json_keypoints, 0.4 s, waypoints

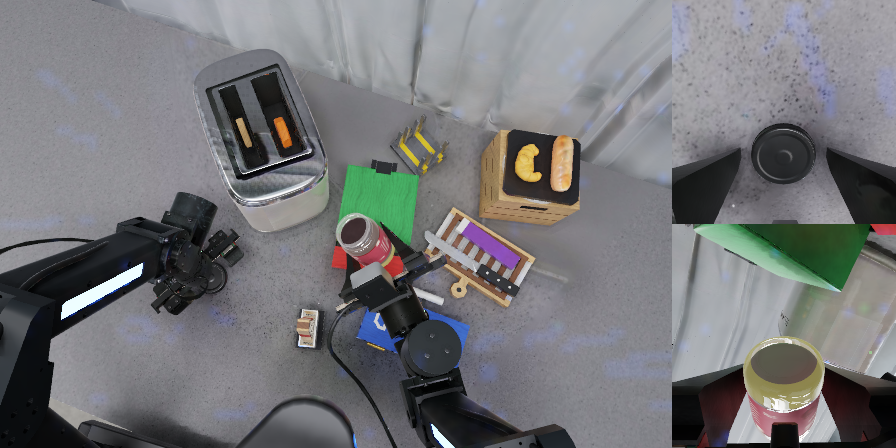R 398 -2 166, 78 62 -12, -61 69 -39, 57. L 290 245 15, -2 -1 -100, -86 51 1, 74. Camera 245 5 797, 25 7 -97, 27 -96 0
{"right": {"points": [305.4, -76.2, 180.7, 421.9, -28.3, 181.1, 375.0, 24.6, 151.2]}, "left": {"points": [293.1, 246.7, 135.3, 249.8, 269.3, 15.9, 331.0, 221.4, 14.7]}}

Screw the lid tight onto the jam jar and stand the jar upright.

{"right": {"points": [305.6, -76.3, 180.8, 420.3, -26.2, 179.9, 376.8, 22.6, 152.3]}, "left": {"points": [289.4, 249.2, 132.2, 262.5, 265.0, 13.4, 307.6, 238.9, 11.2]}}
